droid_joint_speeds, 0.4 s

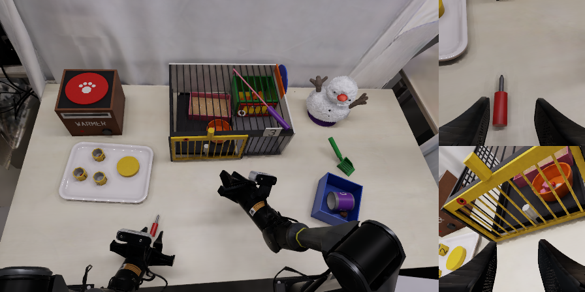R joints 35 96 -17 9 -52 36, 314 -116 130, 82 43 -38, 16 -80 -58, 36. L joints -91 99 -14 -77 -50 4, 167 97 61, 75 -23 -62, -26 -97 5, 38. Camera 3 3 867, 48 -11 -87, -3 -99 10

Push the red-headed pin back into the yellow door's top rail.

[0.00, 0.00, 0.00, 0.00, 0.00, 0.00, 0.64, -0.15, 0.02, 0.03, -0.15, 0.01, -0.02, 0.62]
